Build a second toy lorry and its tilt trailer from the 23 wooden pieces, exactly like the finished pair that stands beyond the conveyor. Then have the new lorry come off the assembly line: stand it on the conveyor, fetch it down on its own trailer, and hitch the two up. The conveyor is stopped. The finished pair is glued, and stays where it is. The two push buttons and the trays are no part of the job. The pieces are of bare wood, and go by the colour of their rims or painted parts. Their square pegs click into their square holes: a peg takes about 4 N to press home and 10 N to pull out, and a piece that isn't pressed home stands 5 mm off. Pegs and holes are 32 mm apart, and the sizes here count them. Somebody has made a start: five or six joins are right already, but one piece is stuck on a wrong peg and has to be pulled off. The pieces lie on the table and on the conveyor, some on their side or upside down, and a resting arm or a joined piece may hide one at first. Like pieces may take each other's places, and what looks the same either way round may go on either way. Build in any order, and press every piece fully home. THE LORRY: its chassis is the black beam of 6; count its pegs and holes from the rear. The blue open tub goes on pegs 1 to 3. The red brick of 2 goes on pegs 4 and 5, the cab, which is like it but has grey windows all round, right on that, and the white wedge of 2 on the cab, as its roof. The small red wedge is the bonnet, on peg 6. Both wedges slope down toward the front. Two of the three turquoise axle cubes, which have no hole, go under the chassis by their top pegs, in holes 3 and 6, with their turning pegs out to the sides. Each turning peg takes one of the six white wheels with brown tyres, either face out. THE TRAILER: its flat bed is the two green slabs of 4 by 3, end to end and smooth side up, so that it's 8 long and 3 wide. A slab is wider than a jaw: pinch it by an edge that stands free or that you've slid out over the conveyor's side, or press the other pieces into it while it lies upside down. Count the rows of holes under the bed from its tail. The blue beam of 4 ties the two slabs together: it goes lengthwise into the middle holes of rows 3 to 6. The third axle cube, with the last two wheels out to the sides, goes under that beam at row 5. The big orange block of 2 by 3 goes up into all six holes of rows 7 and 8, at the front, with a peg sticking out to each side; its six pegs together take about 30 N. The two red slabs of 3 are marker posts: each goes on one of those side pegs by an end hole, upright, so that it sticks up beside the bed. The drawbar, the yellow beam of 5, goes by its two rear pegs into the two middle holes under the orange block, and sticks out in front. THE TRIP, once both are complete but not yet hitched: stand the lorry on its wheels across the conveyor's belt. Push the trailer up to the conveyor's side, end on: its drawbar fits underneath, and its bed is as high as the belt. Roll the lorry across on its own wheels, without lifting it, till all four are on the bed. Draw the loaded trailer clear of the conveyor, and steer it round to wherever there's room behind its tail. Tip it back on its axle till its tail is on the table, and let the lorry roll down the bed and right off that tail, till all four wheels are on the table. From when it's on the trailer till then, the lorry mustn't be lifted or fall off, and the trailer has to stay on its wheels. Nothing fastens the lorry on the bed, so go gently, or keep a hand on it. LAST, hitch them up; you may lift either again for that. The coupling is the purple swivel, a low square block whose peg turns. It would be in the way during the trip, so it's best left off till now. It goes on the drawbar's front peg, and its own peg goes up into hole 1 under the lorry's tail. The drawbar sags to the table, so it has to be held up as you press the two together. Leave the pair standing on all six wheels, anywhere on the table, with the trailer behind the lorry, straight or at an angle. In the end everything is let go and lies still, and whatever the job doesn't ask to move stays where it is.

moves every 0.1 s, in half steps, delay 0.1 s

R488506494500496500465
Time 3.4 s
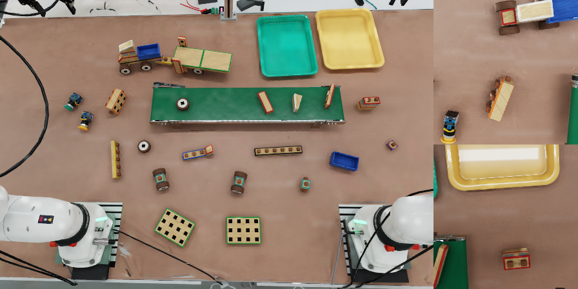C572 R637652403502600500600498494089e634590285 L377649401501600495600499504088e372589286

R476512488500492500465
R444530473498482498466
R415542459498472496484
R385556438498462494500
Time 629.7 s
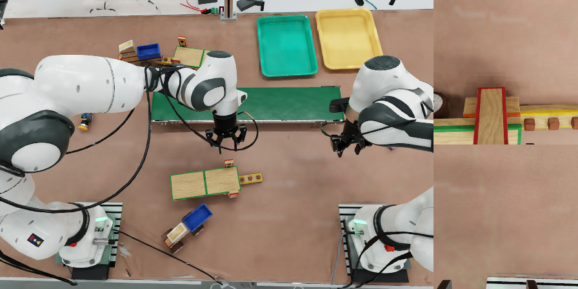C572 R604714312514593466599490513054e655588253 L501725316506587451599502516053e407606298

R657526570482470506500
R659532576482470502500
R661542580482470498500 L504500502
R663552584482470496500 L504500502
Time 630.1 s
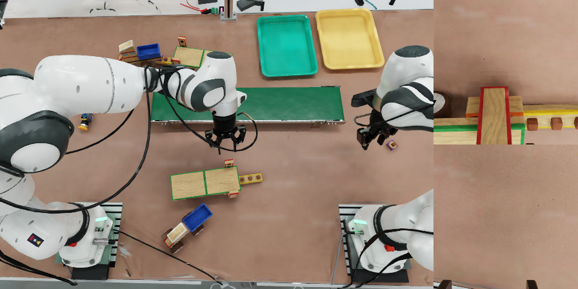C572 R627718320515592463595497530054e655588255 L500725316505587450599503515053e407606298

R661570586484470496500 L504500502
R661584584484470494500 L504502502
R643594574486474490500 L504502502
R621598564486480490500
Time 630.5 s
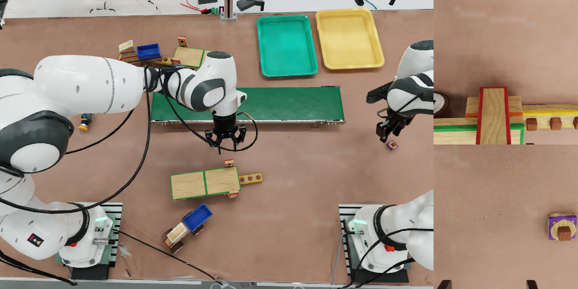C572 R649728330518590461590501544054e644587269 L500725316505587451599503515053e407605298

R587584549488488490500
R563568539490492490500
R540542531494496492500
R520520524
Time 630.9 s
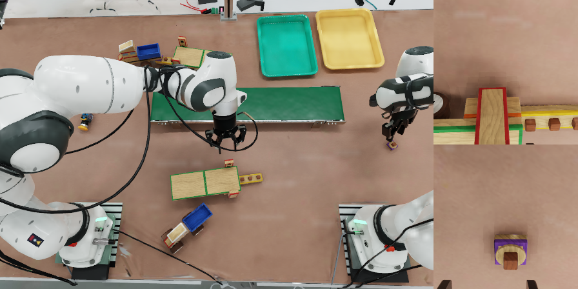C572 R661740334524587458586501551054e626591286 L501725316506587451599502516053e407605298

R510504522
R504496520
R502494520502504504500
R502494518502504504500
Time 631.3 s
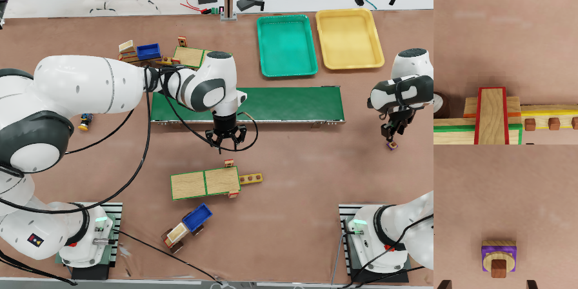C572 R662742335527586457585499553054e621593291 L501725316506587451599502516053e407605298

R504494514
R504496508
R504498500
R504500496
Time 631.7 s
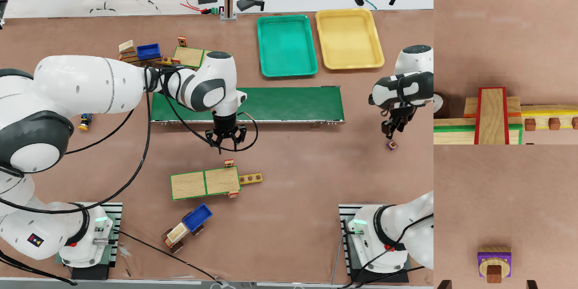C572 R662742338525587458586500551054e622593291 L501725316506587451599502516053e407605298

R502500496
hold
hold
hold
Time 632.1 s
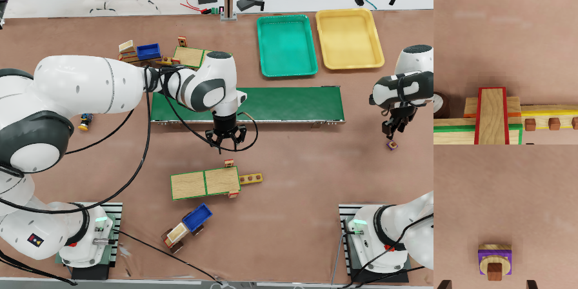C572 R662742337525587457586501551054e622593291 L501725316506587451599502516053e407605298

hold
hold
hold
hold
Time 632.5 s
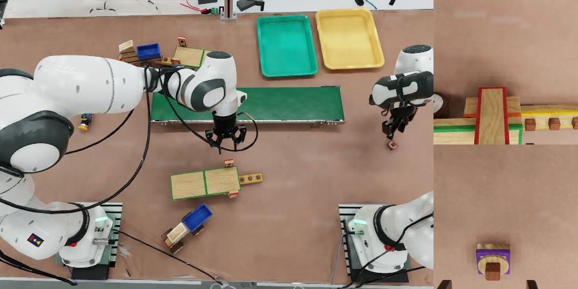C572 R663742337525587457586500551054e621594292 L501725316506587451599502516053e407605298

hold
hold
hold
hold
